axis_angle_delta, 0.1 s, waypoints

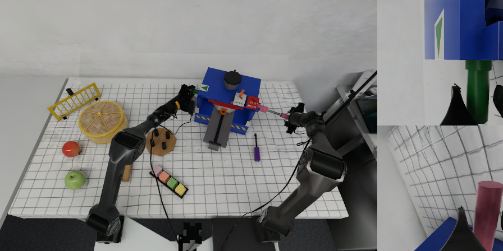R 456 -475 136, 64 -10 -76, -70 31 -64, 39. L 600 -16 152, 78 -60 -17, -16 6 -98, 39. Camera -104 22 910, 55 -2 -84, 0 -100 2

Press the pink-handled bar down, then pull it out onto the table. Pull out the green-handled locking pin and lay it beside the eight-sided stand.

right rotation: 0.44 0.17 0.88 0.3; gripper: 0.0
left position: 0.0 0.0 0.0; rotation: -0.85 0.35 0.40 0.5; gripper: 0.0
